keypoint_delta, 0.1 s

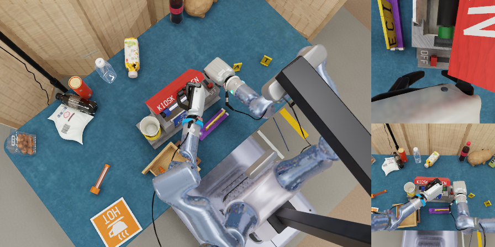R 118 1143 435, 0 100 0, -69 0 72, 31, tips -2 75 130, 0 128 136, -11 89 83, -29 88 80, -49 93 78. L -13 1023 341, -65 57 50, 61 -1 80, 22, tips 8 71 133, 10 117 139, 16 85 84, 33 86 78, 51 92 73. Camera 1292, 1 98 22, 100 -1 0

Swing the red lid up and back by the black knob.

R500500500497500504503500497t500499500i500501500 L485489519487500483513500519t500500500i500500500
